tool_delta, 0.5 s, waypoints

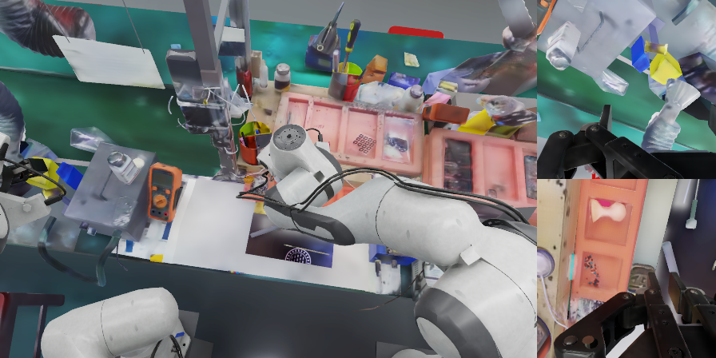R 68 1003 416, 8 100 2, 2 2 -100, 16. L -519 712 335, -20 89 41, -90 0 -44, 87. Camera 1136, 0 90 43, 100 0 0

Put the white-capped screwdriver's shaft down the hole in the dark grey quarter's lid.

R501553570495559507501 L500500500500500500501
